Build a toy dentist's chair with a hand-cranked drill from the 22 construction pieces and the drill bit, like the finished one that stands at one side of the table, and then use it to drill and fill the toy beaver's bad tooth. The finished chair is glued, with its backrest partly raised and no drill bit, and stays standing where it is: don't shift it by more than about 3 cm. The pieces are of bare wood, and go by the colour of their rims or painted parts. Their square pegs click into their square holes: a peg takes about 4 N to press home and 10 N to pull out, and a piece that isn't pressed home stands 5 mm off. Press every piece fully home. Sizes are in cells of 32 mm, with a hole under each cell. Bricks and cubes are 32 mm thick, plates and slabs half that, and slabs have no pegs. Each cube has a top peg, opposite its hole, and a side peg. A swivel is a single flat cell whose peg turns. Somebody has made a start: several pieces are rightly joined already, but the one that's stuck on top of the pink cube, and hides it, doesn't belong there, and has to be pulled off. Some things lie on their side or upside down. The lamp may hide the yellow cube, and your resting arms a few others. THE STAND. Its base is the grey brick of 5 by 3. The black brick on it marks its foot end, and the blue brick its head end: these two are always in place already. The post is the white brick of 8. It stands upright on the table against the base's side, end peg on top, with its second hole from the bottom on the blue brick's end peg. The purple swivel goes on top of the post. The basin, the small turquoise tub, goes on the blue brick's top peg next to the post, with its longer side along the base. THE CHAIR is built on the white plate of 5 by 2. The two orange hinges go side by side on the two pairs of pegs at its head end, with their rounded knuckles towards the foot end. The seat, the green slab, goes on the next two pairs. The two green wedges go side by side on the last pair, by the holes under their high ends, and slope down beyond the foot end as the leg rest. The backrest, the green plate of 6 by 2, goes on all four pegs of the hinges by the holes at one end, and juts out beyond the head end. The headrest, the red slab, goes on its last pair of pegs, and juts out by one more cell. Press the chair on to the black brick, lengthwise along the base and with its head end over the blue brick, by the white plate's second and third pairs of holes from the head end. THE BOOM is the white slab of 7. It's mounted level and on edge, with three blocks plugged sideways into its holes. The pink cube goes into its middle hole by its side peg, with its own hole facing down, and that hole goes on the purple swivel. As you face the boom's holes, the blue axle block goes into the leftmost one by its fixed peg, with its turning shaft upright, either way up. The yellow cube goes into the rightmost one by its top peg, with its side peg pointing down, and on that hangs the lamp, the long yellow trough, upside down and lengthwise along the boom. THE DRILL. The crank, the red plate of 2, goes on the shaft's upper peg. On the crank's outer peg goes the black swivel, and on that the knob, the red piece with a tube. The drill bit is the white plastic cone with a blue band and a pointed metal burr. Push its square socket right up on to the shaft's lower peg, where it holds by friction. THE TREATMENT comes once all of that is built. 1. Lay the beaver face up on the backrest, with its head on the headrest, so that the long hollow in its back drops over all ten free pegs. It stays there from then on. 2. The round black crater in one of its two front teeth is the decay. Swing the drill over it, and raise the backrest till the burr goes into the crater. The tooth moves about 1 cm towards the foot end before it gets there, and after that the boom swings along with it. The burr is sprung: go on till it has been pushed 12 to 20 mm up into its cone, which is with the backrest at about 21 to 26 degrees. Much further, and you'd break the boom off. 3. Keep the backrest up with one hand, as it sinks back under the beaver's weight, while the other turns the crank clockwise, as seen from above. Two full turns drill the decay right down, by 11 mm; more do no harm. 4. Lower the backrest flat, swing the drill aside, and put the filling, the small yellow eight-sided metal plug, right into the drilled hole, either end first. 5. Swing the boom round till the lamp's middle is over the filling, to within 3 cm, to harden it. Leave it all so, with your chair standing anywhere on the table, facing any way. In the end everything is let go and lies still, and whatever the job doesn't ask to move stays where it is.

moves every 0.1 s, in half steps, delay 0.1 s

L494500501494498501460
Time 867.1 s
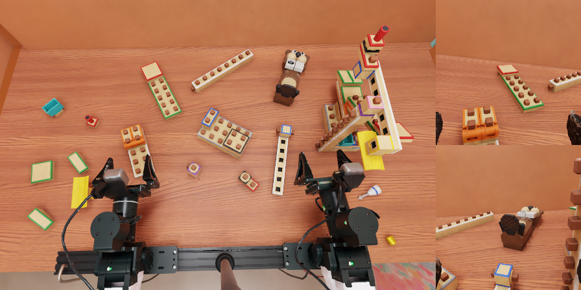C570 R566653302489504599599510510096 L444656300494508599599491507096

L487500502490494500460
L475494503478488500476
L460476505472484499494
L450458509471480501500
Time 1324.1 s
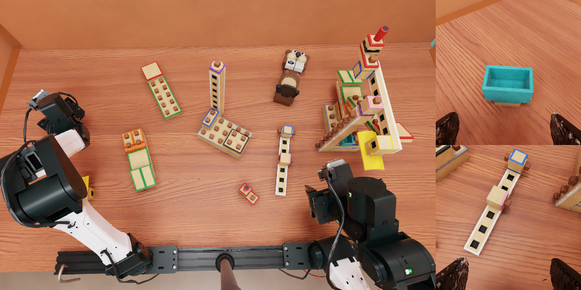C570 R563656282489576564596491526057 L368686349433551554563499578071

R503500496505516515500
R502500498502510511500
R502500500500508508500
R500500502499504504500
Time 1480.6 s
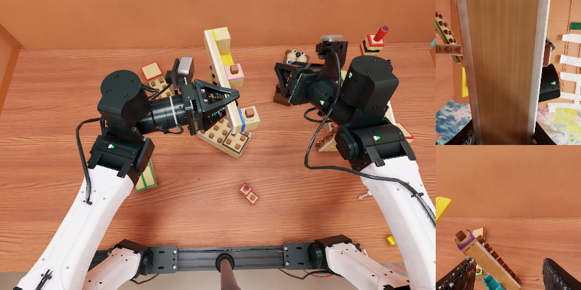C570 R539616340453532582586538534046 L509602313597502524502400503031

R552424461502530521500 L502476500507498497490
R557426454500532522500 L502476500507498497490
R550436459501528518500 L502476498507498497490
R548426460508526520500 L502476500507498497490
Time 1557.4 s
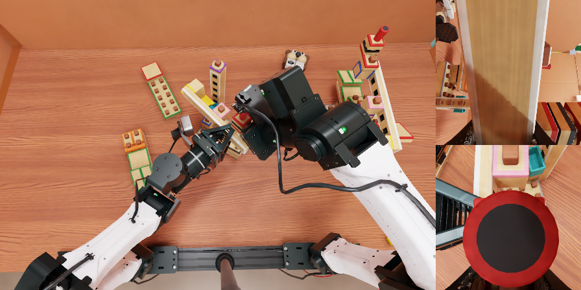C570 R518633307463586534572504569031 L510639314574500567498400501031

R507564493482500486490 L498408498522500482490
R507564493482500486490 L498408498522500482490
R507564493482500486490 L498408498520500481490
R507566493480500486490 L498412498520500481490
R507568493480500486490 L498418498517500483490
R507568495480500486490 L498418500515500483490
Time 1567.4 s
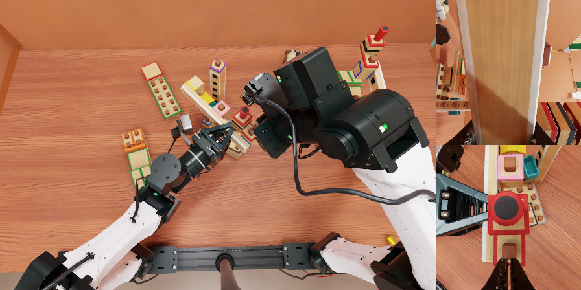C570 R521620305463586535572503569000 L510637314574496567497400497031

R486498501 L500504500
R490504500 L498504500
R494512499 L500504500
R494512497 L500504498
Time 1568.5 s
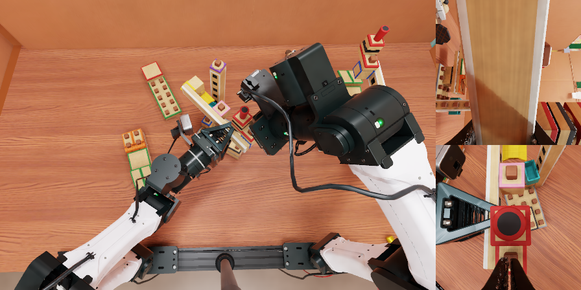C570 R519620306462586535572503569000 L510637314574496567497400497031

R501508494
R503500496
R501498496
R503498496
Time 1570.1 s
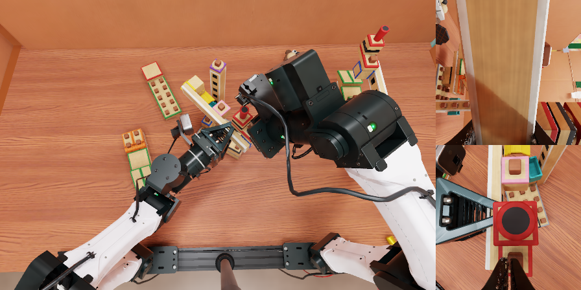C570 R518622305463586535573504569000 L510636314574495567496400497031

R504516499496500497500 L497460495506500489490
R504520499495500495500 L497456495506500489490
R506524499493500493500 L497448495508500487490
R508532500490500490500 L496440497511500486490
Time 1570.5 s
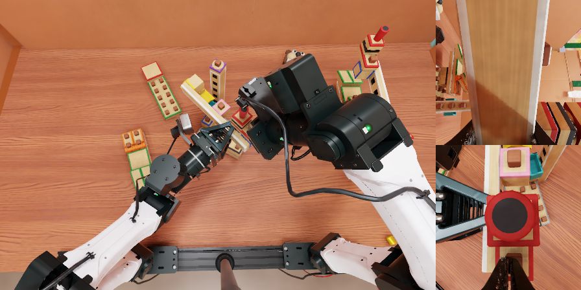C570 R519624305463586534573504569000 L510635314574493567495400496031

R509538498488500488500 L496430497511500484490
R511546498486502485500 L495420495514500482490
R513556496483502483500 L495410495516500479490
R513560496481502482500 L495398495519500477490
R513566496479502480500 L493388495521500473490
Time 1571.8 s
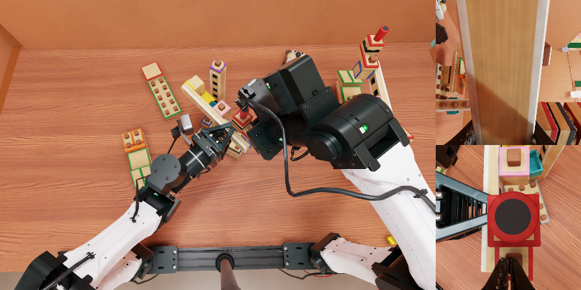C570 R519624305464587534573503569000 L510636314574495567496400496031

R514568501477502479500 L493384495521500473490
R514572503476502477500 L495392495519500475490
R516576501476502477500 L494398497519500477490
R516578499474502475500 L494400497519500477490
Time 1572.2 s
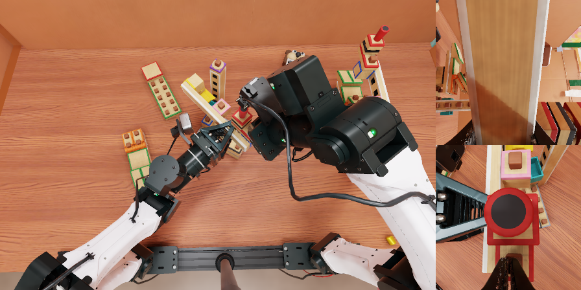C570 R519622304462585536572504569000 L510634314574492567494400495031

R516576499476502475500 L494400497518500479490
R516578499476504475500 L494400497518500479490
R518580499474504475500 L494400497518500479490
R519580497474504475500 L495400495518500479490
R519580497474504475500 L495400495518500479490
R518580499474504475500 L494402497518500479490
R518580499474504475500 L494400497518500479490
R519580497474504475500 L495400495518500479490
R514564499479502480500 L496426497513500484490
R513550498483502483500 L498450498510500490490
R508538500488502488500 L500474498505500495490
R506532501490502490500 L500496500500500498490
R506534501488502490500 L500498500
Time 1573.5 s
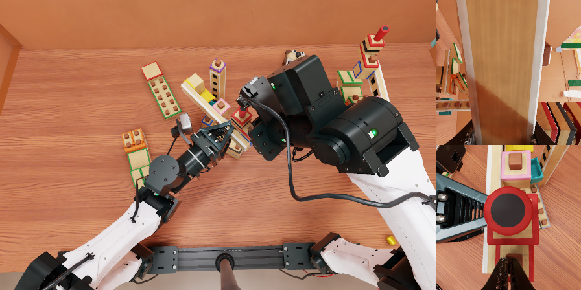C570 R518622304461585536572504569000 L510633314574491567493400495031

R504524503491500492500
R499514504495500495500
R501506504493500493500 L500506502
R503500505493502493500 L500508502
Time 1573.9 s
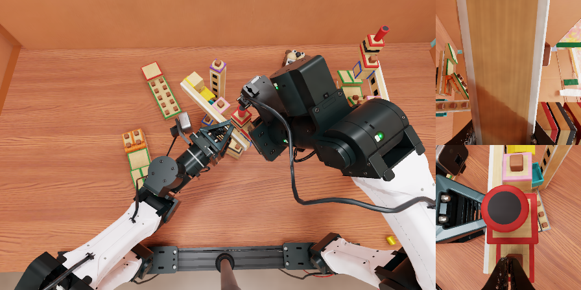C570 R518620304459583537572504570000 L510632313574488567491401493031

R503498507493502493500 L502514502495500505490
R504506509493502493500 L504520503495500507490
R504506509493502493500 L504524503494500509490
R504504509494502491500 L504530503494500509490
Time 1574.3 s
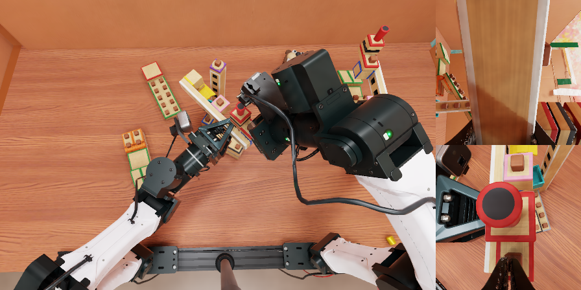C570 R518617303459584537571504570000 L509629313573485566488401492031

R502498513495502493500 L504532503494500511490
R501496514497502493500 L506536503494500511490
R501494514497502495500 L506540503492500513490
R502498513499502496500 L507546503491502515490
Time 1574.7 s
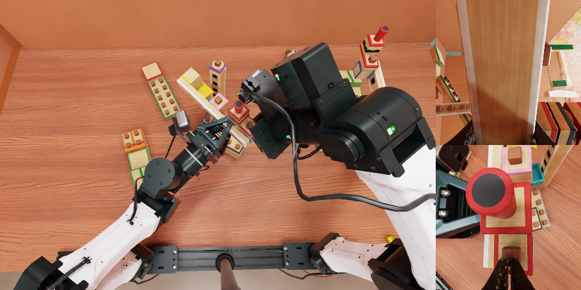C570 R518616303460585535571504570000 L509627313572483567486402490031

R502502513 L507550503491502515490
R504506513 L507552503491502517490
R504506513 L510554502491502517490
R502506513 L510552502491502517490
R502506513 L507554503491502517490
R504506513 L507552503491502517490
R504506513 L507552503491502517490
R504506513 L510552502491502517490
R502506513 L510552502491502517490
R502506513 L508552501491502517490
R502506511 L507552503491502517490
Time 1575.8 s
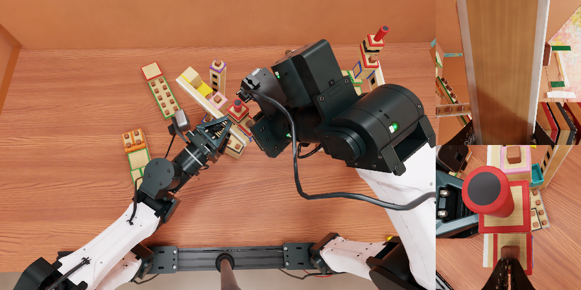C570 R518615303460585535572504570000 L508626314571482568485402490031

R502506511 L508552501491502517490
R502506511 L510554502491502517490
R511506508499504496500 L510552502491502517490
R519506506499506496500 L507552503491502517490
R544512492503514496500 L506536509491500515490
R572518483504520499500 L505518517493498513490
R570514483504520499500 L505512517495496513490
R568514476506520501500 L500510531491490517490
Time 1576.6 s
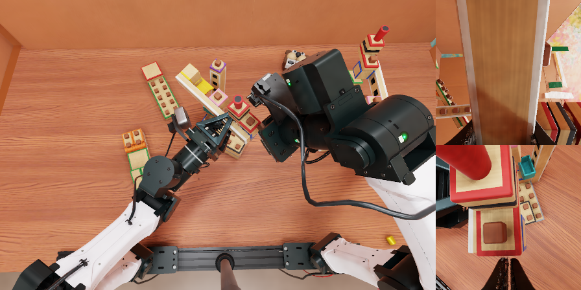C570 R524617302464585538576502565000 L508621314571479567483402488031

R566524474507520503500 L495528546481484523490
R571530469506522503500 L494532556479482525490
R572530465507524505500 L485522558481478525490
R567536466507524505500 L483514560481476525490
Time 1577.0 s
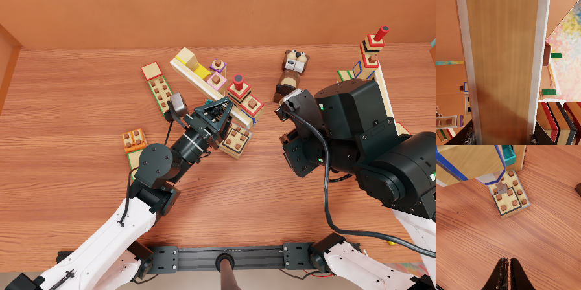C570 R535621297468583545582501557000 L508612319567481572484402489031

R564544465506524503500 L481514559483476525490
R559550466506524503500 L489528567485478526490
R557556468507524503500 L500548577483480527490
R555558470506524503500 L512574586478482530490
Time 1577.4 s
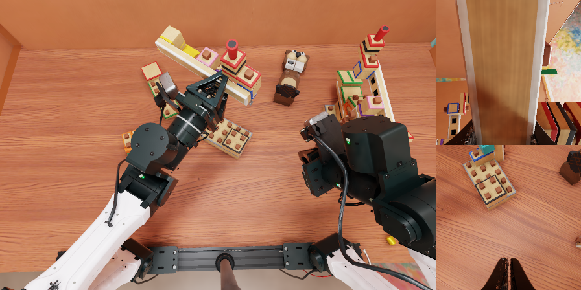C570 R546628291472580553588500547000 L504599325559481578484402488031

R552562471506524503500 L521608592474486532490
R548564472507524503500 L524622590474488532490
R543568476506522503500 L525626586476490532490
R541566477506522503500 L523624573476492530490
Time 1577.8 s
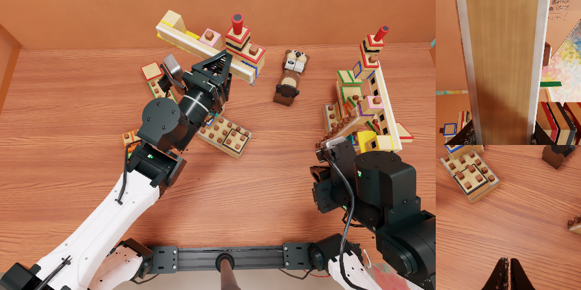C570 R554638286478577560593499536000 L507600336555485582487401490031

R534560482506520503500 L519620563478494529490
R529554485504516503500 L517616552481496527490
R522542490504514503500 L514614547481496527490
R518534493504512503500 L513616539480496529490
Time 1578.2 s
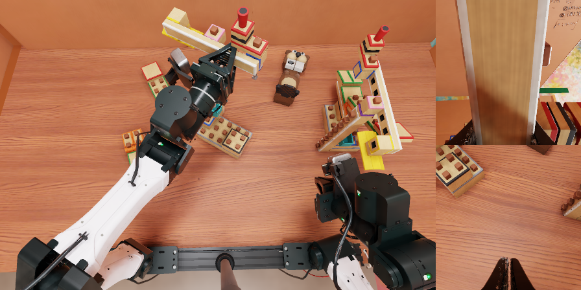C570 R559648283483575564596499527000 L509603342553487584488401492031

R513530494504508503500 L510616534480498529490
R513526496502508502500 L509614530481498527490
R509524498502506502500 L509614528481498527490
R507520497502504502500 L509618528479498527490
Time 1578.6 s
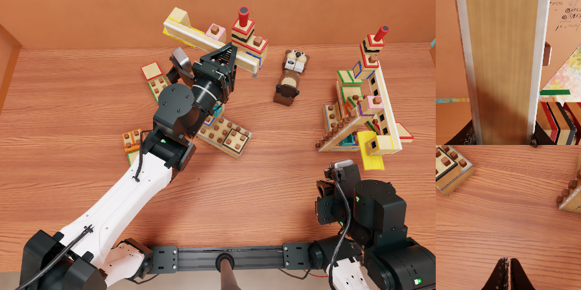C570 R562652282486574566598499522000 L509604343553487584488401492031

R507520497 L511622529478498529490
R505518497502504502500 L511626529478498529490
R503518496502504502500 L509628526478498529490
R502512498 L510626524476498528490
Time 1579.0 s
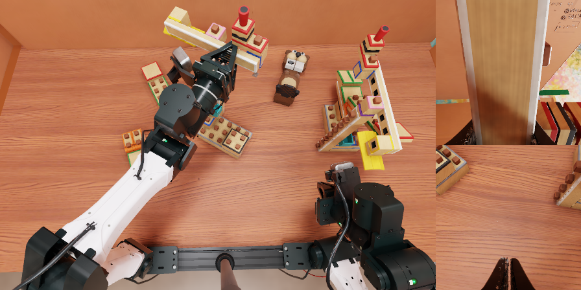C570 R563655281488574567598499519000 L509604344552486584488401491031

R502508500 L508628524476498530490
R500506500 L510630524476500530490
R498506500 L510630522476500530490
R500506500 L510630522476500530490
R500504500 L508630524476498530490
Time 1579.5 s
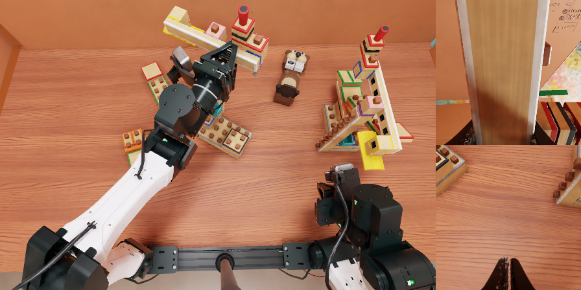C570 R563655281488573567598499518000 L509604344552485584488401490031

R500504500 L508630524476498530490
R498504500 L508630524476498530490
R498504500 L510630522476500530490
R500504500 L510630522476500530490
R498504500 L507618520477500526490
R498504500 L504606513479500523490
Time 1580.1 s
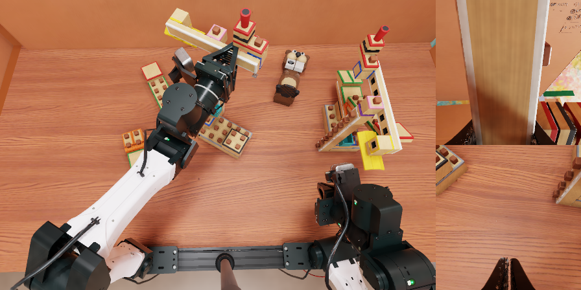C570 R563656281489573567598499518000 L510607345552488585490401492031

R498504500 L504604513479500523490
R498504500 L504604513479500523490
R498504500 L504604513479500523490
R498504500 L504602513479500523490
R498504500 L504604511479500523490
R498504500 L504586509485500517490
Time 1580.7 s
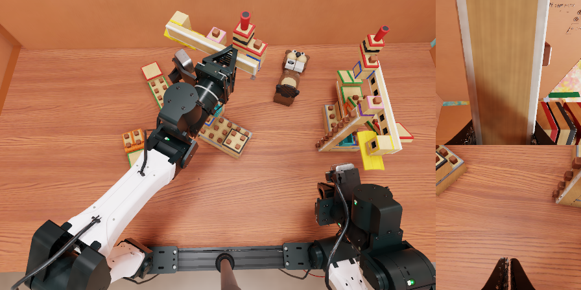C570 R564656281489573567598499518000 L509610346552492585493400494031

R498504500 L505568507487500516490
R498504500 L503562505489500514490
R498504500 L503562505489500514490
L505560505489500514490
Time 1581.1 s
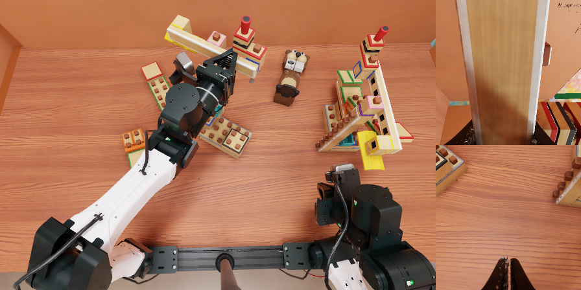C570 R564656281489573567598499518000 L510612346552494585495400496031

L503560505490500512490
L505562505490500512490
L505562505488502512490
L505562505488502512490
L505562505488502512490
L503562505488500512490
L503562505488500512490
L503562505488500512490
L505562505488500512490
L505562505488500512490
L505554505490502512490
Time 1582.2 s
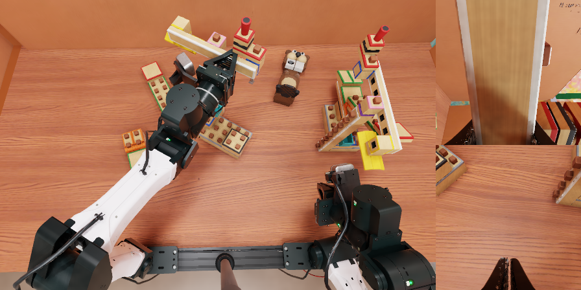C570 R564656281489573567598499518000 L510614346552495585496400496031

L504544503492502511490
L504542503492500511490
L502542502492500509490
L502540502492500509490
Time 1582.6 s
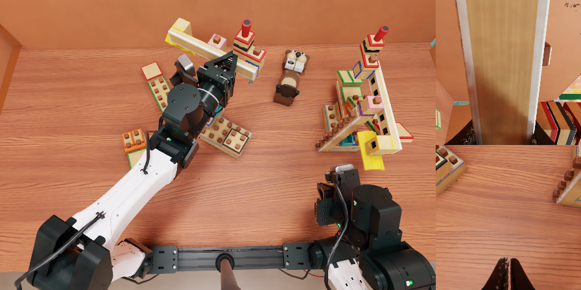C570 R563656281489573567598499518000 L510615347552496585497400497031

L504540503492502509490
L504538503492500509490
L502538502492500509490
L502538502492500509490
L504538503494502509490
L504546503494502509490
L503552505492500509490
L503556505492500509490
L503552505492500509490
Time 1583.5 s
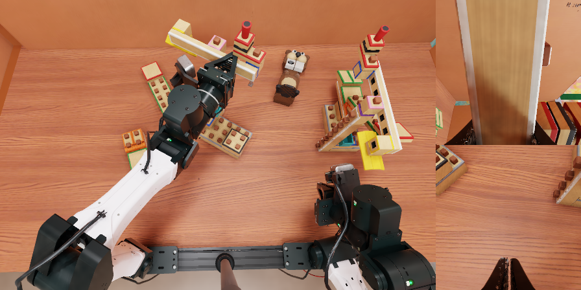C570 R563656281488573567598499518000 L510616347552496585497400498031

L504544503495500507490
L502530502495500507490
L502520500495502507490
L502520500492502509490
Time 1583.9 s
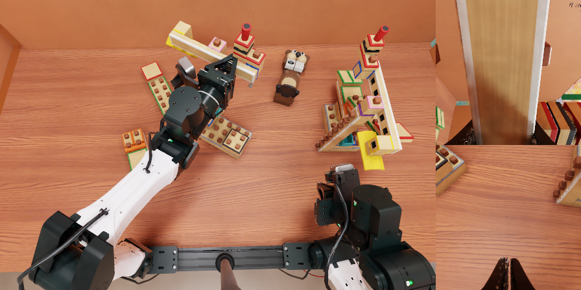C570 R563656281488573567598499518000 L510618347552497585497400498031

L502516500495500507490
L502506500
hold
hold
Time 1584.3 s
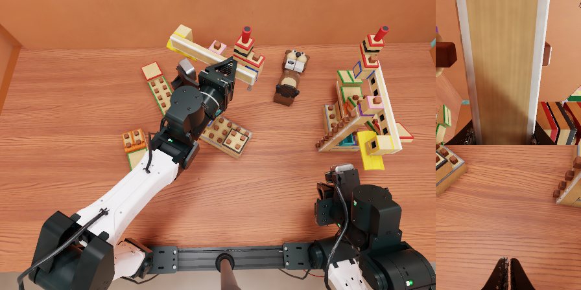C570 R563656281488573567598499518000 L510620347552500585499400501031

L504506501504498503490
L506512501508494501490
L506520501508494501490
L506548501501496506490
L510562500494500509490
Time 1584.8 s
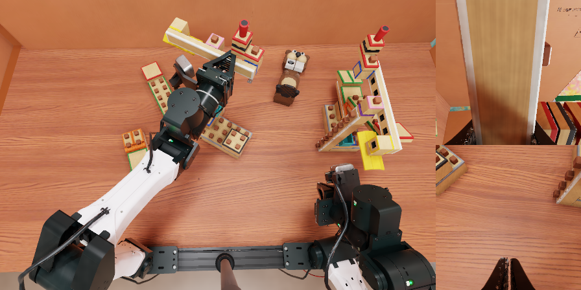C570 R563656281488573567598499518000 L509615347549491587495400493031

L513556498494502509490
L511542496494502509490
L511536496495502507490
L511536496495502507490
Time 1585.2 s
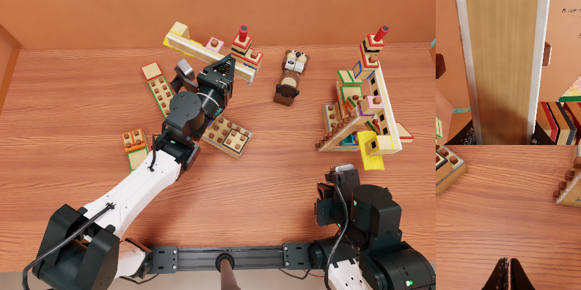C570 R563656281488573567598499518000 L509618348549492587497400493031

L511536496493502507490
L511536496493502507490
L511536496495502507490
L511534496495502507490
L513542494493502507490
L515548495493502507490
L517552495493502507490
L515550495493502507490
L513546494493502507490
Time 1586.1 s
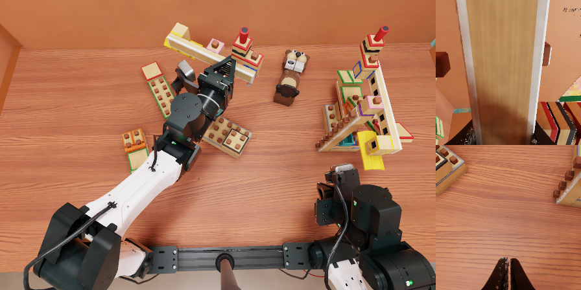C570 R563656281488573567598499518000 L509620347549492587497400492031

L509530496495502507490
L507520497495502505490
L509520498495502505490
L509518498495502505490
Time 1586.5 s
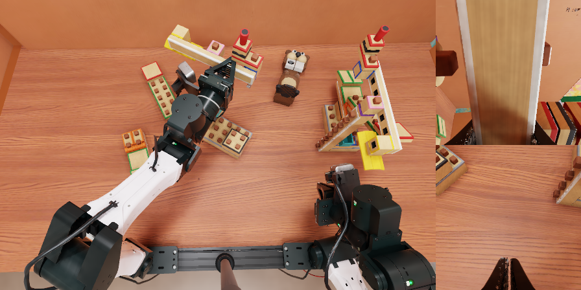C570 R563656281488573567598499518000 L509621347549493587497400493031

L507516497495502505490
L507514497497502506490
L507510497
L507508497
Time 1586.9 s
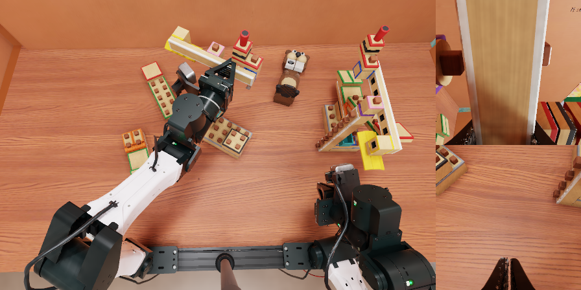C570 R563656281488573567598499518000 L509622347549495587498400495031

L507508497
L507508497
L507508497
L507508497
L507506497
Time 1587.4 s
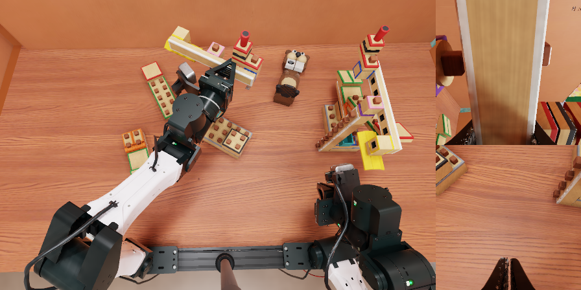C570 R563656281488573567598499518000 L509622347549495587500400495031

L505506497
L504506499
L502506498
L504506499
L504506499
L502506498
L502506498
L502506498
L502506498
L502506498
L502506498
L502506498
L505508497496502499490
L505510497494504497490
L505504493495504495490
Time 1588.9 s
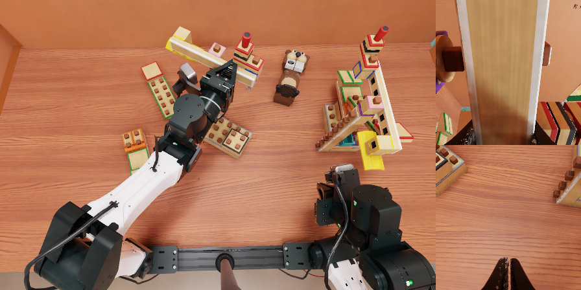C570 R563656281488573567598499518000 L510623347549496587500400495031

L504498491493504493490
L504498491495504493490
L501492492497504493490
L501494494499504494490
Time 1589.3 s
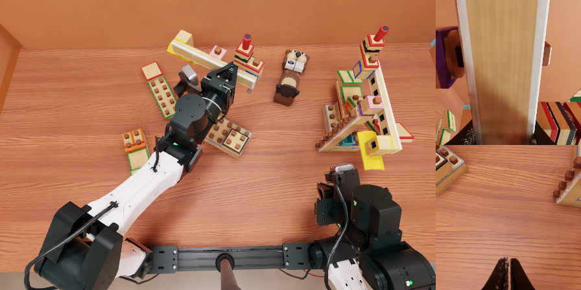C570 R563656281488573567598499518000 L510624347550498587500400498031

L503500496499502496490
hold
hold
hold
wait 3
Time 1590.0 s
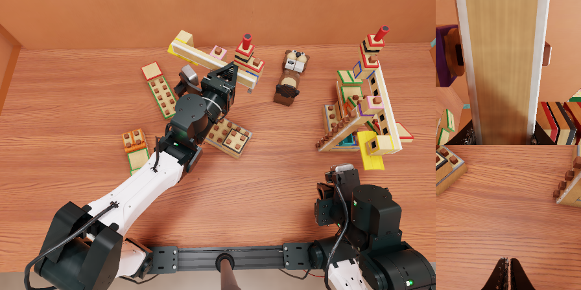C570 R563656281488573567598499518000 L511624347550498587499400498031

hold
hold
hold
hold
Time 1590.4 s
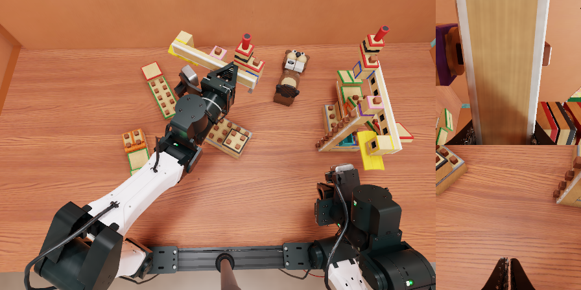C570 R563656281488573567598499518000 L511624347550498587498400499031

L500502500
L498502500
L496494497499500496490
L495488495499500494490
L498498498498502498490
L502506498499504504490
